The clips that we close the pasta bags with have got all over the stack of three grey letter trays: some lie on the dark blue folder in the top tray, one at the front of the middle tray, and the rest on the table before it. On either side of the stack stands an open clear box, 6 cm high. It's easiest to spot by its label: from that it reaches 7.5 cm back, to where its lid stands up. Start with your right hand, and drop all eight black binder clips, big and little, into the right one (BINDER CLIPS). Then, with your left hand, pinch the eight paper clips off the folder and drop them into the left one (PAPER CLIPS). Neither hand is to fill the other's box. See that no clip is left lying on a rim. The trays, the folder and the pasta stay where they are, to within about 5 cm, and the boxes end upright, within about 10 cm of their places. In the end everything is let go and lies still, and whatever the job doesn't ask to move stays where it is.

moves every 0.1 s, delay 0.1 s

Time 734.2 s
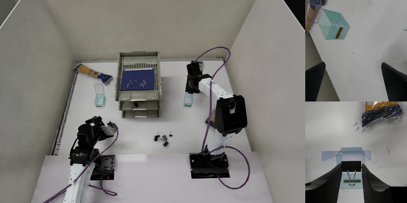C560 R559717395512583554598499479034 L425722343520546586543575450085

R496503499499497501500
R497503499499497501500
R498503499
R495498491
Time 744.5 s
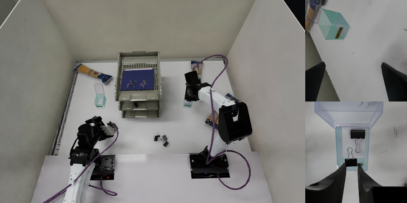C560 R556721383509584553598500483017 L425722343520546586543575450085

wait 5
R501500499500500499514
R501500499500500499513
R501500499500500499512
hold
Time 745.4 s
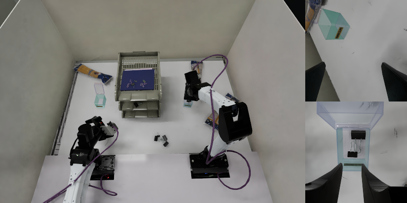C560 R556721383509584554598500483028 L425722343520546586543575450085

R502500499
R502500499
R502500499
R498492492502499500500
R495485485504497501500
R480484462504490502517
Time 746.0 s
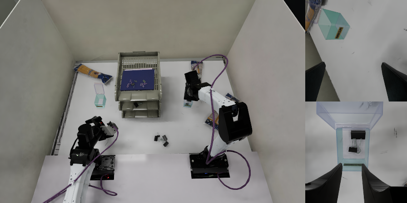C560 R556720383509583554598500483029 L425722343520546586543575450085

R466488439502483502517
R455503421498475501512
R453517414494472500500
R458529411491469499500
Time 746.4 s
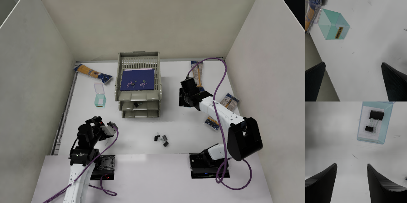C560 R545714368497580560600503501045 L425722343520546586543575450085

R460534409490467498500
R459531409491464500500
R457527410493462502500
R459525417494463503500
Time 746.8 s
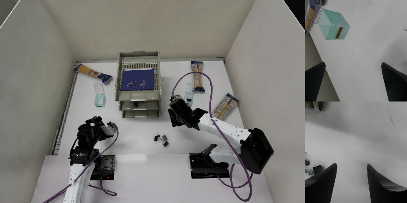C560 R529722339475583550591503542045 L425722343520546586543575450085

R462524424494466503500
R472524446493476501500
R480524463493485498500
R491524480493493496500
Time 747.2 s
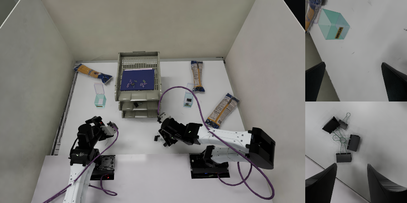C560 R519726322461584537574504567045 L425722343520546586543575450085

R497522487494497495500
R498514490495499498500
R498509492496499500500
R498506492496499501500
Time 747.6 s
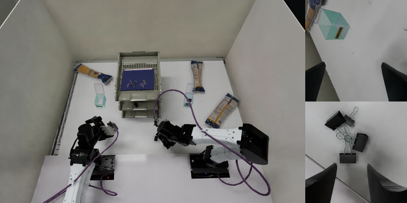C560 R518731320465587534572502569045 L425722343520546586543575450085

R498506492497499501500
R499506492497499501500
R499506492497499501500
R500506493497500500500
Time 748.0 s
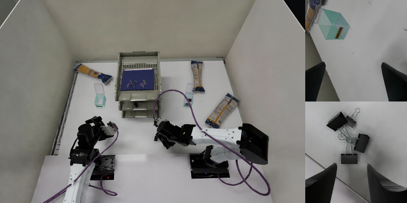C560 R517731319464587533572503570045 L425722343520546586543575450085

R502506494497500499500
R503506496
R503504497
R502502499
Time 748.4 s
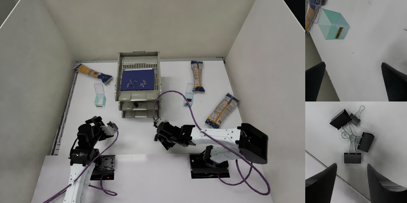C560 R517732318464588531571505570045 L425722343520546586543575450085

hold
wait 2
R500501501504502503500
R499502501507503506500
R498502501509505508500
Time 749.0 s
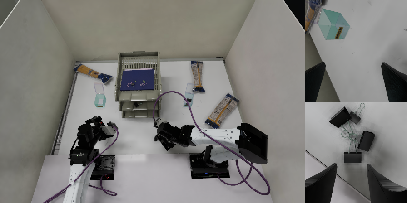C560 R518733317464588531571505570045 L425722343520546586543575450085

R494496505511506510500
R491495509510506508500
R492498510507505503500
R495502510504504499500
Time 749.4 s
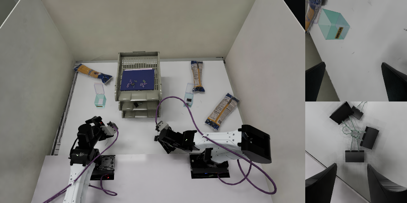C560 R517735315460584537573505569045 L425722343520546586543575450085

R497507509502503496500
R497505508502502496500
R495501508503502498500
R492496509503502500500
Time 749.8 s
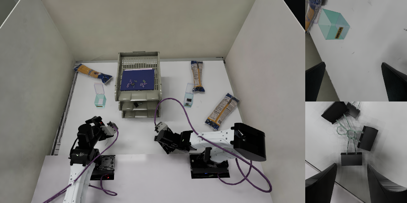C560 R519740315466587536573501568045 L425722343520546586543575450085

R491494509504502501500
R492495508503502501500
R493496508503502502500
R494496507503502502500
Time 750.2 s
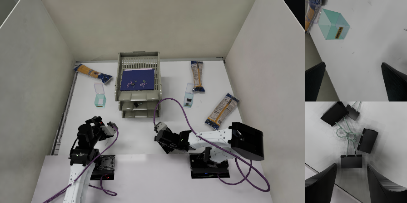C560 R518740316466587536573500568045 L425722343520546586543575450085

R494496507503502502500
R496496506503502501460
R496496506503502501460
R497496506502502501467
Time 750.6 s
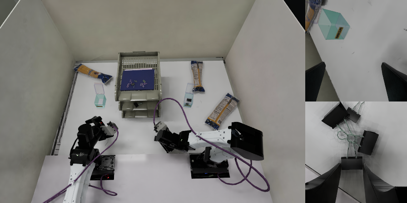C560 R518740316466586537574500567029 L425722343520546586543575450085

R497496505502501501472
R497496505502501501472
R497497504502501501472
R497497504
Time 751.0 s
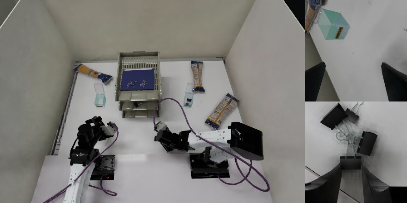C560 R518740317466586538574499567029 L425722343520546586543575450085

R496497503
R497497502
R497497501
R498498500
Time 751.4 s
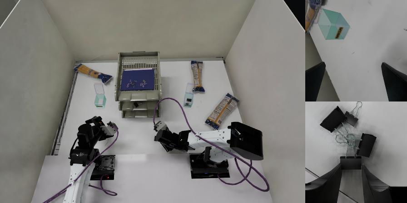C560 R517740317466586539575499567029 L425722343520546586543575450085

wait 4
R500496500500500502490
R500491500501500504490
R501483504503501508490
R503475507504502511490
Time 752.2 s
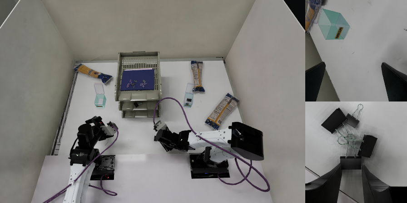C560 R516738318464584540575501567029 L425722343520546586543575450085

R517471526506511510490
R531472543507518506490
R548478558505526498490
R554482564504529493490
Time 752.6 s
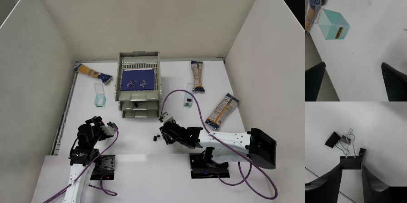C560 R518726328457574551583509555029 L425722343520546586543575450085

R554481565501529491490
R552478566500528492490
R551480565497526492490
R550482564496524494490
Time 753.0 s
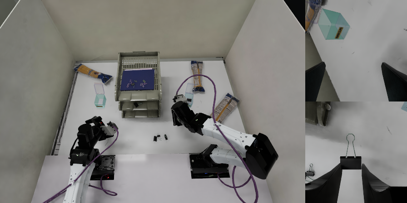C560 R534717351481573565598506521029 L425722343520546586543575450085

R547488563494521496490
R545494562493519497490
R536508552490514498490
R527519542488509499490
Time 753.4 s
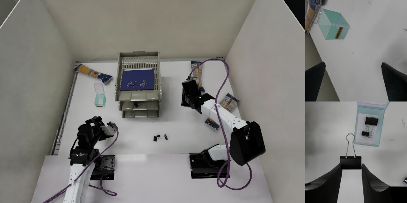C560 R550712375504575566599503490029 L425722343520546586543575450085

R515526524488504499490
R506527511488500500490
R500521501491497500490
R498515498493497500490
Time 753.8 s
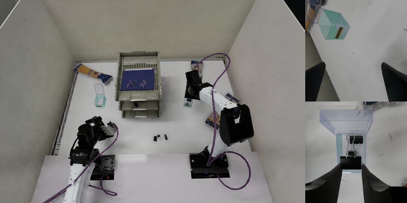C560 R557718385512581558598500480029 L425722343520546586543575450085

R497509496495496501490
R498506496496497501490
R498505496496497501490
R498504496496497501490
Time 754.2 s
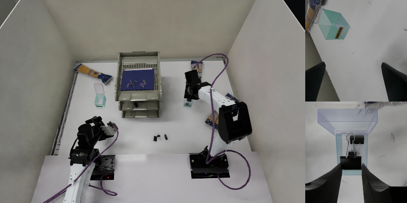C560 R557720386511582556598499481029 L425722343520546586543575450085

R498504496497497500490
R498505496497497501490
R498505496497497500490
R499504496497498500490
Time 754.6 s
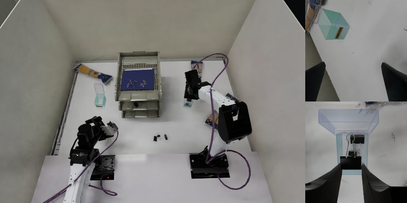C560 R556720385511583555598500482029 L425722343520546586543575450085

R499503497
R500501498
hold
hold
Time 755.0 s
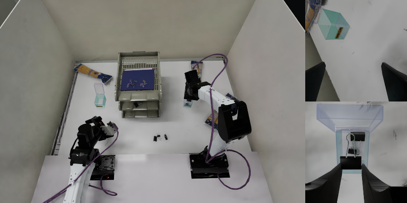C560 R556721384510584553599499483029 L425722343520546586543575450085

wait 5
R500500500501500500517
R500500500501500500517
R500500500501500500517
hold
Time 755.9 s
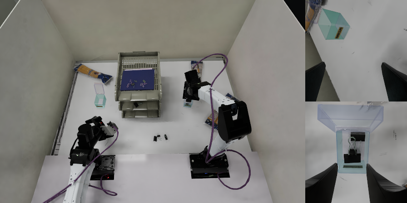C560 R556721385510584553599499483044 L425722343520546586543575450085

hold
hold
hold
R497493493502496501500
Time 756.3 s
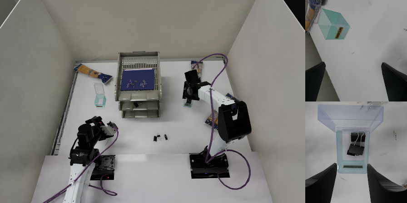C560 R556721385510584553599499483045 L425722343520546586543575450085

R493486485504492501500
R480483463505472501500
R465481445507454500500
R452485429509435499500
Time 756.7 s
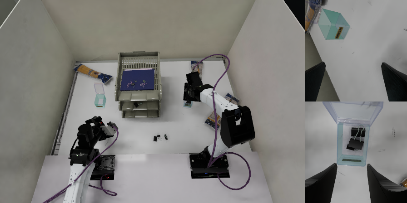C560 R555718379504582557600500494045 L425722343520546586543575450085

R446490424510425498500
R444493423512420497500
R443494422514418497500
R438495422515417494500
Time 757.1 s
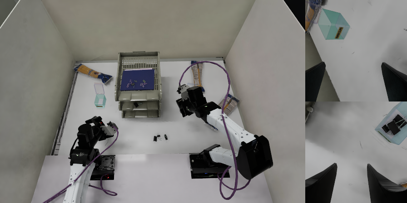C560 R541712358465575556582494558045 L425722343520546586543575450085

R436498421516418491500
R437512423513419485500
R443528425510421480500
R467549447501441476500
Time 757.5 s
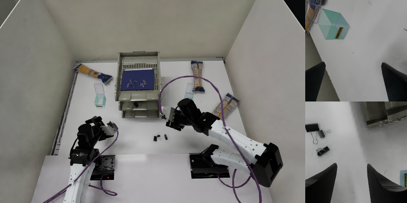C560 R520710336436572527514476596045 L425722343520546586543575450085

R485559470494460475500
R500548489492480480500
R504531497492490487500
R503513499494495494500
